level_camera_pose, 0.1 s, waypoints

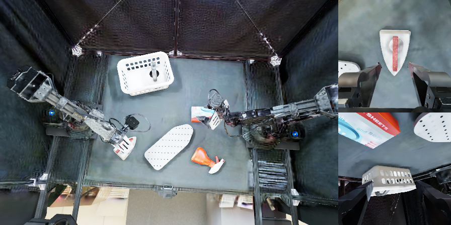R 154 911 300, -67 65 36, -59 -16 -79, 62. L -221 947 154, 1 100 0, -75 0 66, 45. Camera 1051, 0 95 31, 100 0 0
R538728325433565536441484421062 L445737289501600500425500566045

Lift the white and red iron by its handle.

L444739288501600500425501566044
